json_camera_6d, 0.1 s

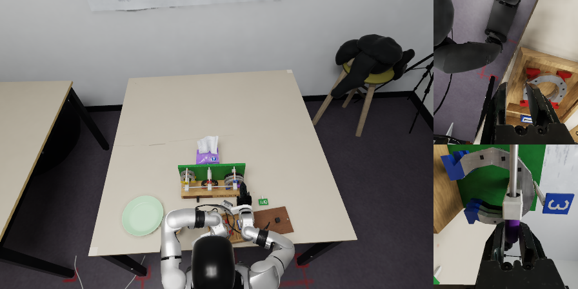R 114 180 1107, -1 -77 64, -1 -64 -77, 14. L 5 407 1036, 1 57 82, -42 -74 52, 23. Camera 1150, -1 -57 -82
{"right": {"position": [0.114, 0.180, 1.107], "rotation": [-1.000, 0.021, 0.002, -0.015, -0.641, -0.767], "gripper": 0.014}, "left": {"position": [0.005, 0.407, 1.036], "rotation": [-0.906, 0.357, -0.229, -0.423, -0.744, 0.518], "gripper": 0.023}}

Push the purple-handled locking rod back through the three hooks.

{"right": {"position": [0.111, 0.182, 1.107], "rotation": [-1.000, 0.024, -0.010, -0.007, -0.639, -0.769], "gripper": 0.030}, "left": {"position": [0.002, 0.402, 1.039], "rotation": [-0.842, 0.474, -0.258, -0.534, -0.664, 0.524], "gripper": 0.023}}
